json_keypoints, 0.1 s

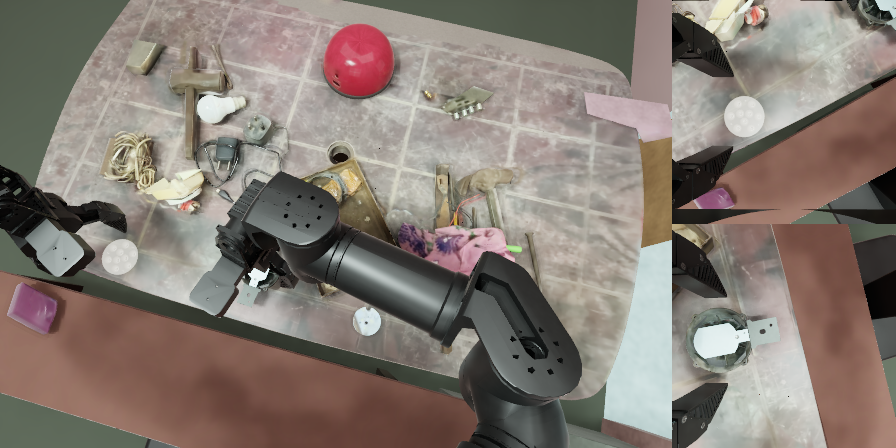R 337 7 24, -14 6 -99, 26 97 2, 100. L 301 287 73, 0 0 -100, -86 50 0, 87. Camera 270 -168 761, 25 8 -97, 25 -97 -1
{"right": {"points": [354.4, -0.9, 142.7, 321.7, -51.6, 22.8, 352.5, 64.7, 25.6]}, "left": {"points": [300.4, 286.9, 193.4, 254.3, 313.5, 73.3, 346.8, 259.6, 73.6]}}

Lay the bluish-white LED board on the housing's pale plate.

{"right": {"points": [354.3, -1.0, 142.7, 321.5, -52.3, 22.8, 352.5, 65.3, 25.7]}, "left": {"points": [300.6, 286.7, 193.4, 254.6, 313.5, 73.3, 347.1, 259.6, 73.6]}}
